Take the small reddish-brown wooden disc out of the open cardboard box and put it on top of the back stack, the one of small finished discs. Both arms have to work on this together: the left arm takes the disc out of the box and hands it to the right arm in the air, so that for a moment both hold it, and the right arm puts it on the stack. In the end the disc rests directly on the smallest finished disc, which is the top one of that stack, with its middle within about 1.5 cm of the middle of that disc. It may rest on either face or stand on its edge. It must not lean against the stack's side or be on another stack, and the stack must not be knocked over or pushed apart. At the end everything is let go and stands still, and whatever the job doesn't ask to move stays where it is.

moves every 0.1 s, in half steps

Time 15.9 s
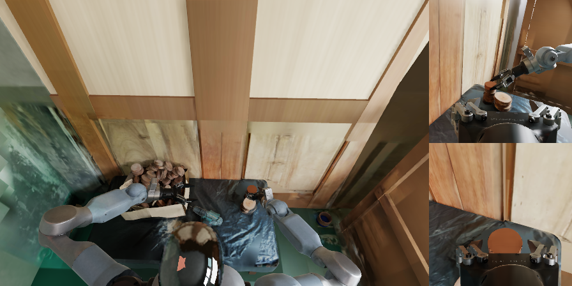C547 R556802432474561574595502532085e613734296 L476760403594531516521486403089e361688327

R500500500500500500506
hold
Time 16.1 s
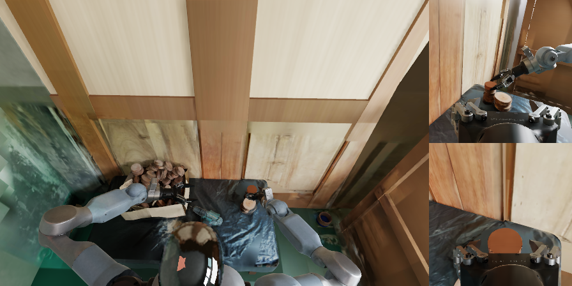C547 R556802432474561574595502532088e613733296 L476760403594531516521486403089e361688327

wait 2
R501496496
R502490492
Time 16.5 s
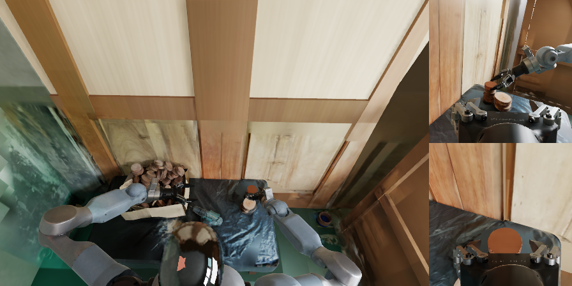C547 R556802431474561574595502532088e614733295 L476760403594531516521486403089e361688327

R509462473
R516436457
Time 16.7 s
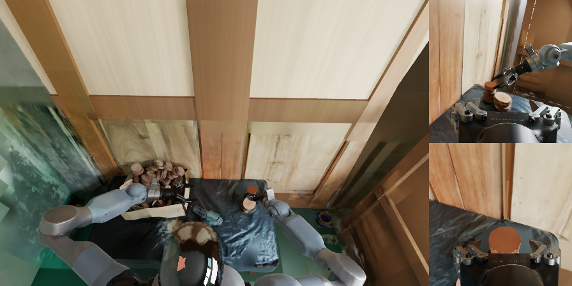C547 R558798428474562574595502532088e616730293 L476760403594531516521486403089e361688327

R514430456
R505438458
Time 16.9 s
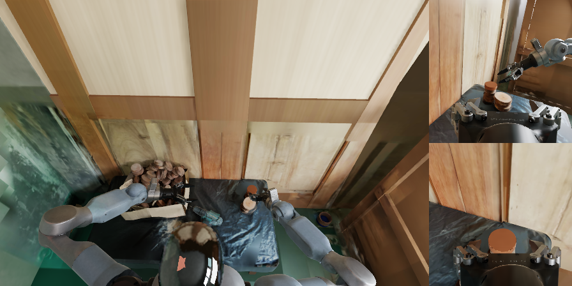C547 R559791423474562574595502532088e619725288 L476760403594531516521486403089e361688327

R500466475
R498488493
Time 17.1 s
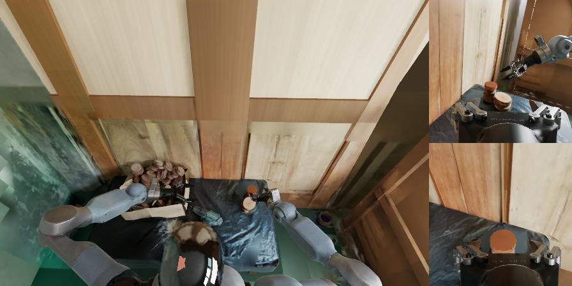C547 R559788422474561575595502532088e621722287 L476760403594531516521486403089e361688327

R496500499
hold
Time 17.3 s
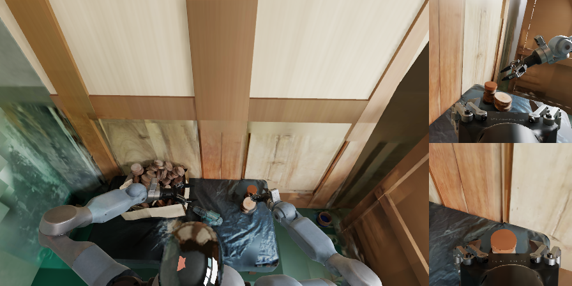C547 R559788421474561574595502532088e621722287 L476760403594531516521486403089e361688327

hold
hold
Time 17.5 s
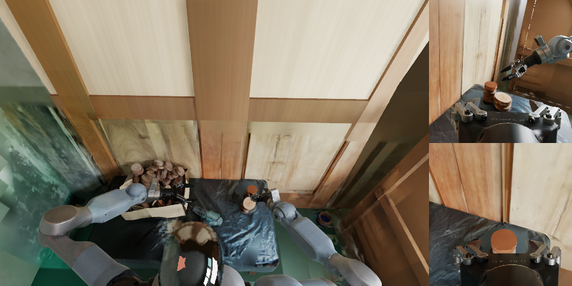C547 R559788421474561574595502532088e621722287 L476760403594531516521486403089e361688327

hold
hold
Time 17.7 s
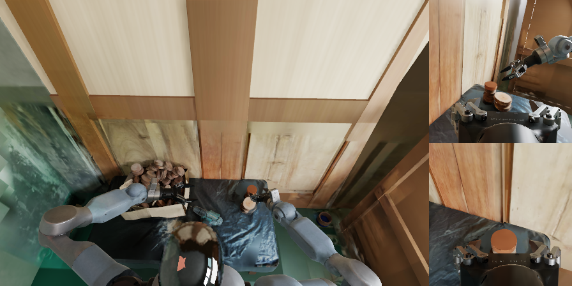C547 R559788421474561574595502532088e620722287 L476760403594531516521486403089e361688327

hold
hold
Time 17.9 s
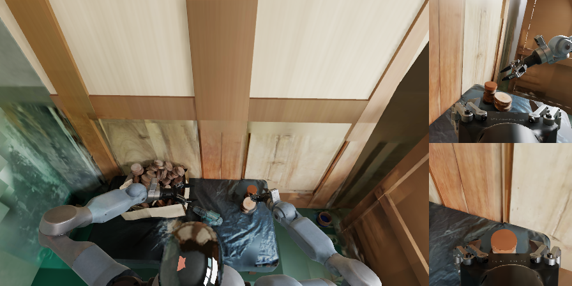C547 R559788422474561574595502532088e620722287 L476760403594531516521486403089e361688327

hold
hold
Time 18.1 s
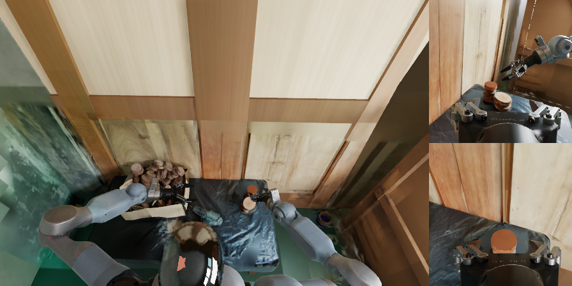C547 R559788422474561574595502532088e620722287 L476760403594531516521486403089e361688327

hold
hold
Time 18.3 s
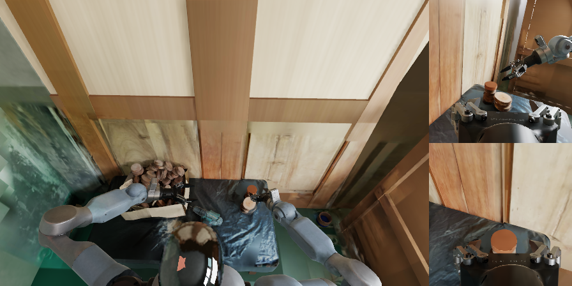C547 R559788422474561574595502532088e620722287 L476760403594531516521486403089e361688327

done
